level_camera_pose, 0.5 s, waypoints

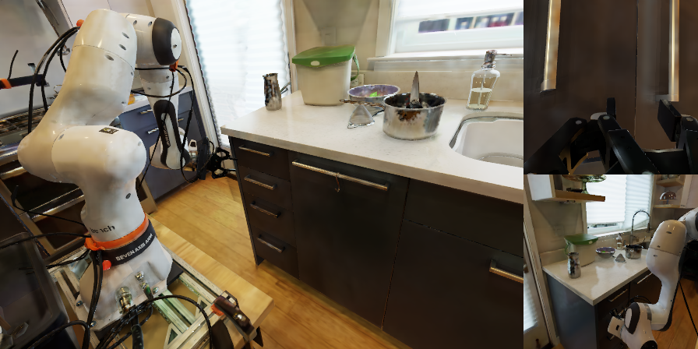R -195 523 1002, 85 41 34, -29 89 -36, 42. Camera 377, -7 51 86, 99 14 0
R451631501585541534471589464042

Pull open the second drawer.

R460650495585543532469588465051
